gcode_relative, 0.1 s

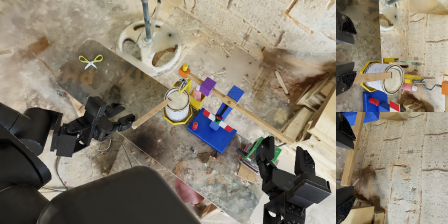R 453 -165 392, 92 21 -34, 22 -98 0, 66. L 292 308 246, 76 -6 -64, -8 -100 0, 32. Camera 148 18 995, 29 21 -93, 58 -81 0

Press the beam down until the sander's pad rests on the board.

T1 G91 G1 X4.4 Y0.6 Z-2.5 A0.0 B0.0 C0.0 S24.0
